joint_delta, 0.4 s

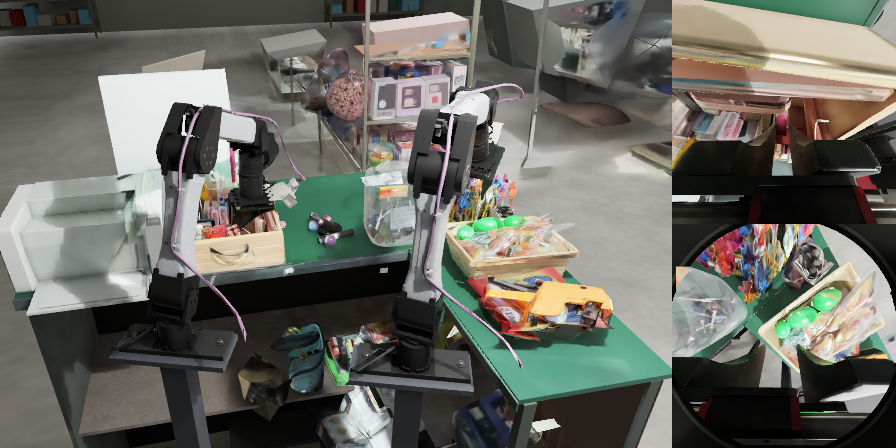R joints -17 100 95 -57 2 3, 382 -348 193, 46 -17 -87, -35 -94 0, 51. L joints -11 114 89 -66 -5 51, 348 204 75, -1 8 -100, -89 -46 -3, 19. Camera -804 -187 771, 86 11 -50, 13 -99 0

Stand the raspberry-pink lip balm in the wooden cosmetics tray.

R500500500500500500501 L500499492507500500512
